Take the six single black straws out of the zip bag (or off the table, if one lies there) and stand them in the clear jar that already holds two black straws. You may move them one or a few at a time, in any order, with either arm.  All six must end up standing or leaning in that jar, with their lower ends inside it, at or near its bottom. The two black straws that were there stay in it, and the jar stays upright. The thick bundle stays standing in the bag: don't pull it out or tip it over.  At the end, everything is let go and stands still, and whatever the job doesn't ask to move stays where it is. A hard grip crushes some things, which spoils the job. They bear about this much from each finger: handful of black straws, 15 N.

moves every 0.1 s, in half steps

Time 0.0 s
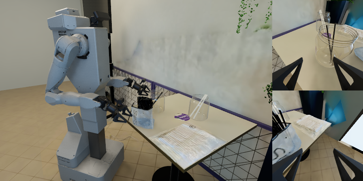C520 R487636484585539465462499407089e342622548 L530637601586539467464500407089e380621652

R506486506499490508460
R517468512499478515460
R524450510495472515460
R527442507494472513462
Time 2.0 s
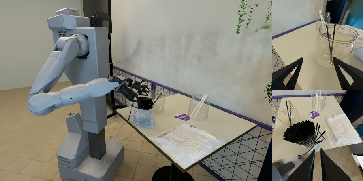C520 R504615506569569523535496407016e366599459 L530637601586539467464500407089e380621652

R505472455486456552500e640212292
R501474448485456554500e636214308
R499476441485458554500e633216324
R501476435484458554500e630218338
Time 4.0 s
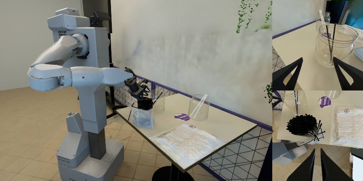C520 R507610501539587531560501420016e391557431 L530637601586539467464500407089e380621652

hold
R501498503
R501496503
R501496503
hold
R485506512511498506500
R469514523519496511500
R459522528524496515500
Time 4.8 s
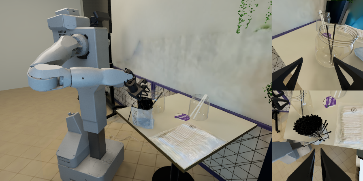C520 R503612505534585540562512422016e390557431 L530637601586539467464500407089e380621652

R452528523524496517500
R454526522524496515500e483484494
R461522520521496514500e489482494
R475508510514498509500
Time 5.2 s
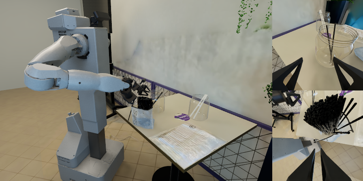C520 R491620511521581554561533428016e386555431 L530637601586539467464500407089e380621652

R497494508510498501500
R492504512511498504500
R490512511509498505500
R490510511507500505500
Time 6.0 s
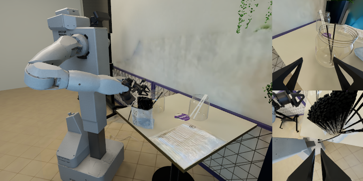C520 R489622514517578561560540431016e387554430 L530637601586539467464500407089e380621652

R515500512
R507502509
R503500503
hold
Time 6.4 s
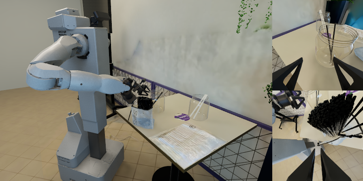C520 R491621515518577561561540431016e389555431 L530637601586539467464500407089e380621652

hold
R506506508
R511512517
R513516524
R512516527
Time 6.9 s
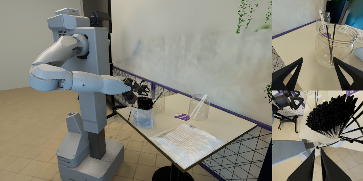C520 R493623517519578560561539431016e391556431 L530637601586539467464500407089e380621652

R508512520
R506508513e520490498
R504504506501500498492e514486496
R507496498499498497491
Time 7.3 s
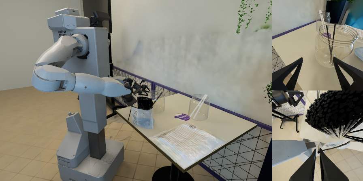C520 R491628520516577561560541432008e393557431 L530637601586539467464500407089e380621652

R516484497
R510492497
hold
hold
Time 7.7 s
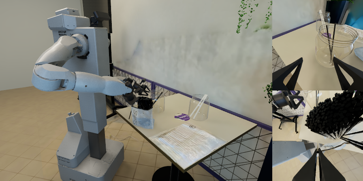C520 R493626520518577561561540431005e394556431 L530637601586539467464500407089e380621652

R501472503
R498446506
R497416509497502497500
R500400506493506491500
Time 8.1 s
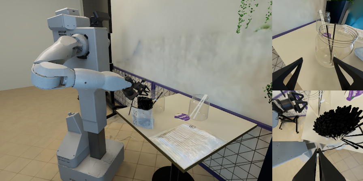C520 R493615522519578559561538430005e393553430 L530637601586539467464500407089e380621652

R498390506489508488500
R493384508487508487500
R492380510487508487500e491450489
R494380511487508487500e498446489
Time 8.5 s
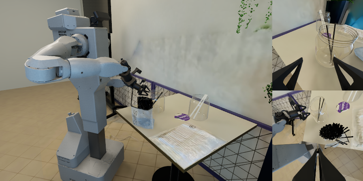C520 R492593523529580552559528424005e391546428 L530637601586539467464500407089e380621652

R497372509484508484500
R496362511483508481500
R496372511484508484500e509418493
R495378509484508486500e511414493
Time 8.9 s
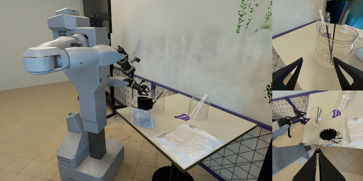C520 R492577525537581545557518420005e392537427 L530637601586539467464500407089e380621652

R495402507487506487500e508430496
R496422505491504490500e503446497
R497446503494504494500e501462498
R497470501496502494500
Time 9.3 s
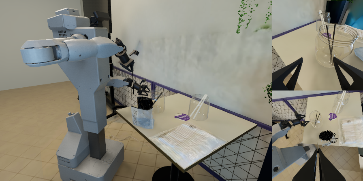C520 R492566525542582540555512418005e393530427 L530637601586539467464500407089e380621652

R500488500
hold
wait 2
R521500520500494500500
R540500543499488497500
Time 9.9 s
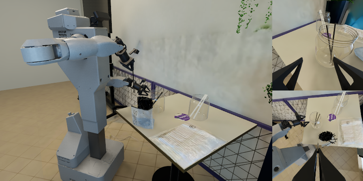C520 R494565527542581540557511418005e396529427 L530637601586539467464500407089e380621652

R533500539499490497500
R533502545499488497500
R542500544499488497500e571476514
R554500551497486497500e586470521
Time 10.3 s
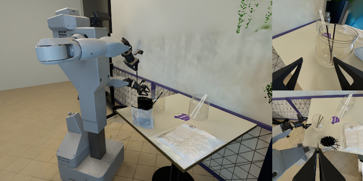C520 R500568535537582543562513423005e409528429 L530637601586539467464500407089e380621652

R557492562496484494500
R561482561497484490500
R554494557498486495500
R552498556498486495500
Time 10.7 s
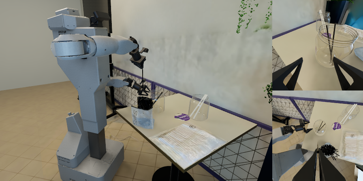C520 R511566546536581546570509429005e426524435 L530637601586539467464500407089e380621652

R552500558498484495500e576474537
R550500558498486495500e572468538
R553496554496486494500
R556486558498484493500
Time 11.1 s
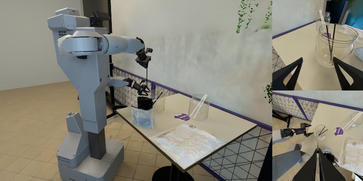C520 R521567557532581549577508437005e440521442 L530637601586539467464500407089e380621652

R553494554498486495500
R551502556498486495500
R549508559498486495500e563482549
R550508558499488496500e559482550
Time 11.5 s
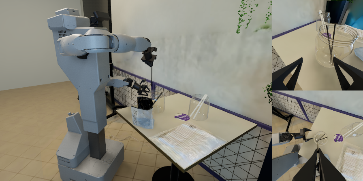C520 R531568567529581551582506444005e452520450 L530637601586539467464500407089e380621652

R539528547497490497500
R532544541498492495500
R527560537499492497500
R514546522
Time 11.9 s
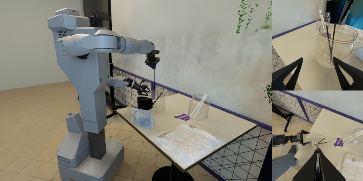C520 R537575574528581552585504448005e459521457 L530637601586539467464500407089e380621652

R507550515
R506558515
R506570515e511566512
R505554510e506560508
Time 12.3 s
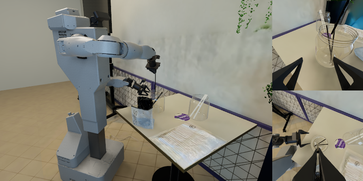C520 R538585577528580553586504449005e462528459 L530637601586539467464500407089e380621652

R498566512
R502570511
R508570513
R506548513e502556511
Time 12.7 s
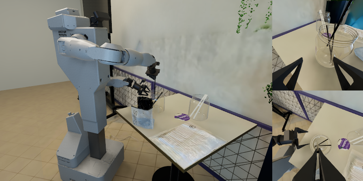C520 R539598579528581552586504449005e463537462 L530637601586539467464500407089e380621652

R504552514e500564513
R502572513
R502584513
R500554513e499552515
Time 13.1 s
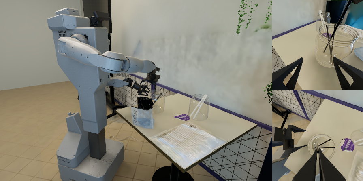C520 R539610580528581552585504448005e463547464 L530637601586539467464500407089e380621652

R504548514e497558516
R504556514
R502554507
R499532510
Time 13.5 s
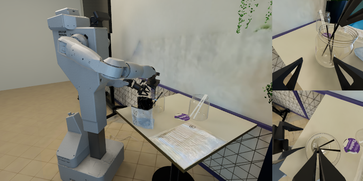C520 R539620582527581552585505448005e462555467 L530637601586539467464500407089e380621652

R504514508e495532509
R504506506499500497511e494532506
R504508501499500497511
R497494497498500499507
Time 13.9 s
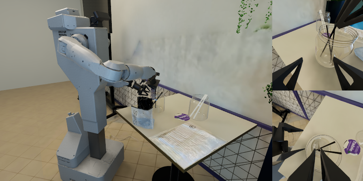C520 R540620583528580552586504448015e462559467 L530637601586539467464500407089e380621652

R498470493
R499450491
R499444491
R503464491
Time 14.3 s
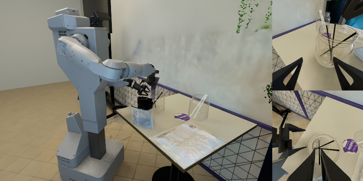C520 R539613582528581552586503449015e461557466 L530637601586539467464500407089e380621652

R502486494
hold
hold
hold
hold
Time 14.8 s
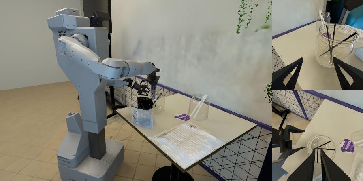C520 R540611582529580552586502448015e462555466 L530637601586539467464500407089e380621652

hold
hold
hold
R489500477499504502500
R478502452499508502500
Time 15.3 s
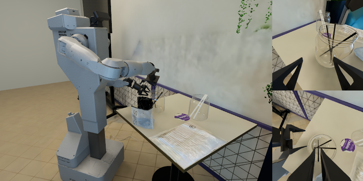C520 R538611580529581551585503448015e460555464 L530637601586539467464500407089e380621652

R471502431499510502500
R472504421497514501500
R474500429497512501500
R472498435499510502500
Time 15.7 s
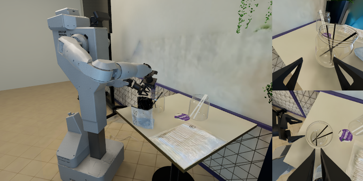C520 R532613566532582547580503441015e449555454 L530637601586539467464500407089e380621652

R470498433499512502500
R472498435499512502500
R472502429499512504500e447484458
R472500429499512504500e444482460
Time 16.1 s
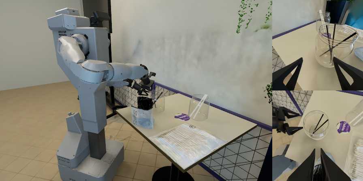C520 R526613553533583545575505435015e439554446 L530637601586539467464500407089e380621652

R473498431497512501500
R476496430498512499500
R473496431500512500500
R473496431499512502500
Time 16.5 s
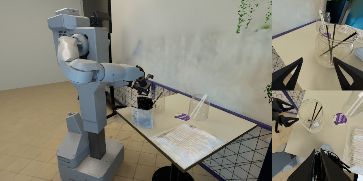C520 R520613540536584541570505429015e427552439 L530637601586539467464500407089e380621652

R474498429497512501500
R474498429497512501500
R471496431497512501500
R472498429497514501500
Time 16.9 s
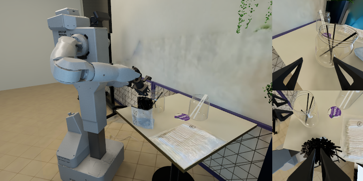C520 R515613527538585536564504423015e415549434 L530637601586539467464500407089e380621652

R472498429499512502500
R471500431499512502500
R472504433497512501500
R475506443498510499500
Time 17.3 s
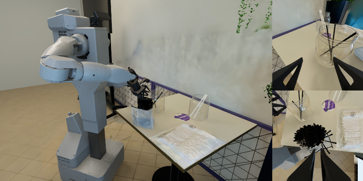C520 R509613513540586532557504418015e404547430 L530637601586539467464500407089e380621652

R482508456498508499500
R487512464498506499500
R491512470e473510499
R494510475498504499500e477510498
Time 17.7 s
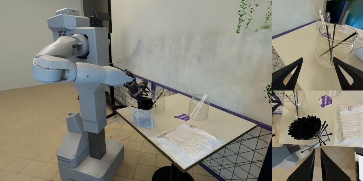C520 R506615507540586531554505416015e397547429 L530637601586539467464500407089e380621652

R493516478
R493512483
R505506491
R513508498
